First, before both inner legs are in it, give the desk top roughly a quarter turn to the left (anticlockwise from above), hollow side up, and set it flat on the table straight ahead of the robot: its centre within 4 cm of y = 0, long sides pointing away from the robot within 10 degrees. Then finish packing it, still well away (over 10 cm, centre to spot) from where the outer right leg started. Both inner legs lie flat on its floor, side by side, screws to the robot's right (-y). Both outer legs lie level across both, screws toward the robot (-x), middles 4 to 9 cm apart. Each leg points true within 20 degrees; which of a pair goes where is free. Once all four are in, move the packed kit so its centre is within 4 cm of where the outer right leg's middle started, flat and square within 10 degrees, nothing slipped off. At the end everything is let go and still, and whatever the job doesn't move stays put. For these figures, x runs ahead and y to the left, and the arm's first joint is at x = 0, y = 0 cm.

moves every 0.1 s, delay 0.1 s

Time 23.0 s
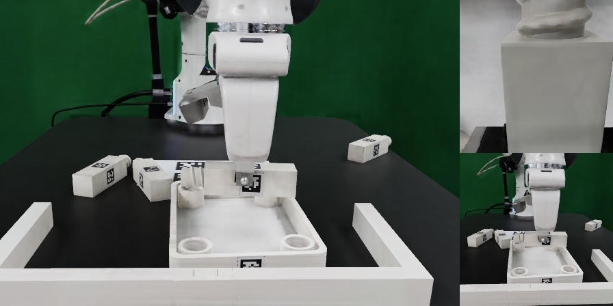C516 R505542375499600498501502600030e484408452

R503503483502492499490
R504503484502492499490
R504503484502492499490
R504503486502494500490
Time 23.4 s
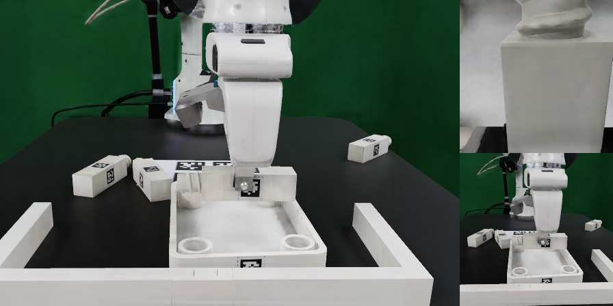C516 R504542371500600498495502600030e483409450

R504503488502495500490
R505503491502496500490
R505502493502497500490
R505502494502497500490
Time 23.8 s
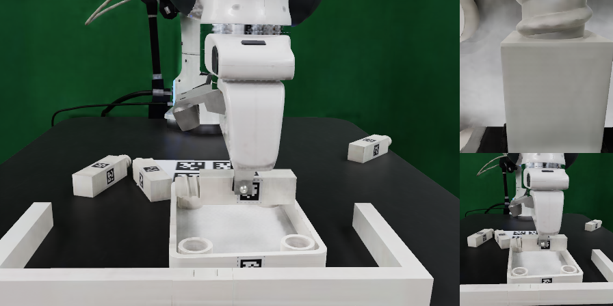C516 R504542369499600498492502600030e483410450

R505502494502497500490
R505502494
R504502496
R502502498
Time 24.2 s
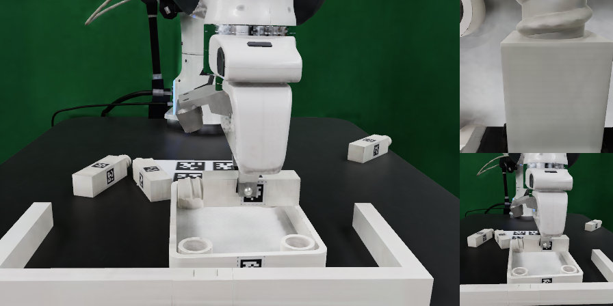C516 R505542368499600499490501600030e483411449

hold
hold
hold
R499498501
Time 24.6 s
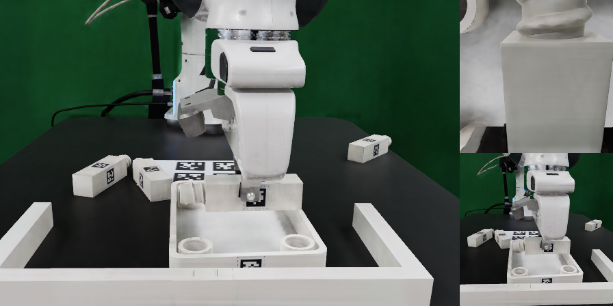C516 R505543367500600500490500599030e483412448

R499498501
R499498501
R499498501
R499498501
R499498501
R500498501
R500507501
R500514501
R500520501
R500521500
R500522499
R500520496
R501519495
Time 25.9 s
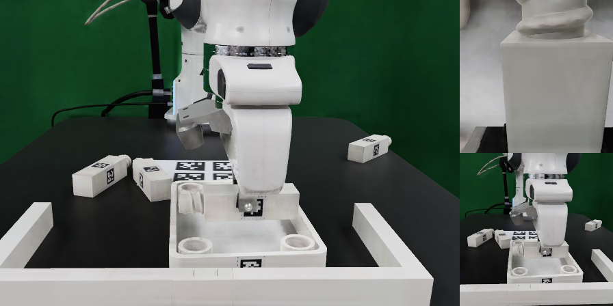C516 R505547369500600502489498599030e482414446

R502516494
R503516494
R503516494
R503516494
